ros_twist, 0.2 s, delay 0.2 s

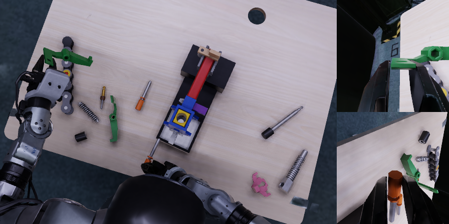R 132 70 71, 10 72 -69, 12 68 73, 14. L 281 354 177, 90 29 -33, 5 -81 -58, 18. Camera 112 11 1082, 16 5 -99, 32 -95 0

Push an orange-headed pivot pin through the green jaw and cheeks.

right_twist: {linear: {x: 0.049, y: -0.066, z: 0.106}, angular: {x: 0.14, y: -0.08, z: -0.02}}
right_gripper: {position: 0.000}
left_twist: {linear: {x: -0.021, y: -0.043, z: 0.019}, angular: {x: 0.29, y: -0.16, z: -0.31}}
left_gripper: {position: 0.000}
